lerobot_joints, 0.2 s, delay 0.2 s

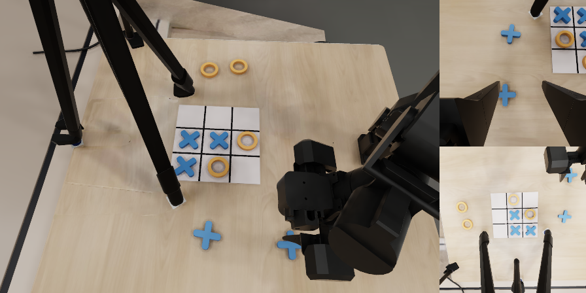R joints 54 71 41 -42 21 47, 196 164 84, 46 2 -89, 5 -100 0, 59. Camera 295 285 544, 3 -46 -89, -100 -7 0
{"j1.pos": 53.8, "j2.pos": 71.4, "j3.pos": 41.4, "j4.pos": -41.9, "j5.pos": 21.1, "j6.pos": 47.5, "grip.pos": 69}

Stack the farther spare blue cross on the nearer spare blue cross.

{"j1.pos": 61.3, "j2.pos": 79.6, "j3.pos": 39.5, "j4.pos": -36.6, "j5.pos": 20.4, "j6.pos": 54.7, "grip.pos": 70}
